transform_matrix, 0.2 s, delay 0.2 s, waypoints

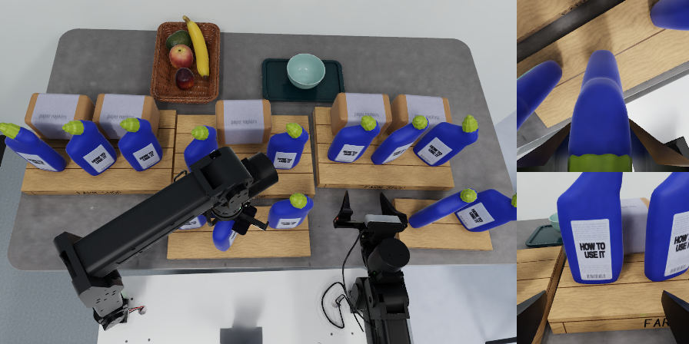R 239 -309 133, 98 -3 -20, -5 -100 -8, 88. L 175 28 204, 0 1 -100, -47 -88 -1, 36. Camera -7 8 932, 37 -7 -93, -4 -100 6
right matrix: 0.197 -0.047 0.979 0.239 -0.092 -0.995 -0.029 -0.309 0.976 -0.085 -0.200 0.133; gripper: 0.088
left matrix: 0.880 -0.475 0.002 0.175 -0.475 -0.880 0.015 0.028 -0.005 -0.014 -1.000 0.204; gripper: 0.036

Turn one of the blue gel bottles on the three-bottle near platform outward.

left matrix: 0.997 -0.076 -0.002 0.162 -0.076 -0.997 0.006 0.041 -0.002 -0.005 -1.000 0.207; gripper: 0.000
